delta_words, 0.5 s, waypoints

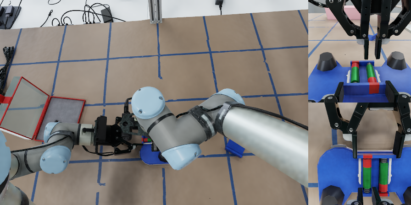R -36 743 201, 1 100 0, -4 0 100, 17. L -94 773 214, 95 31 3, 4 0 -100, 62. Camera 823, -5 91 42, 100 6 0

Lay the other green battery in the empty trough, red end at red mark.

R right 140 up 33 away 106 ccw 20 close 1 L right 0 tipaway 0 close 40
